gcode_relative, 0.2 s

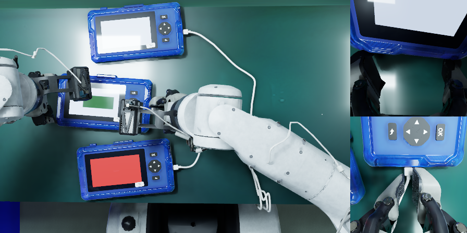R 330 74 21, 8 49 -87, 100 -6 6, 10. L 351 324 13, -1 0 -100, -99 -15 1, 81. Camera 299 2 874, 2 4 -100, 0 -100 -4

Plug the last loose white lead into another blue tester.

T1 G91 G1 X0.3 Y-1.8 Z-0.8 A0.0 B0.0 C0.0 S0.0
T2 G91 G1 X0.2 Y-0.8 Z0.0 A-0.2 B0.0 C0.0 S79.8
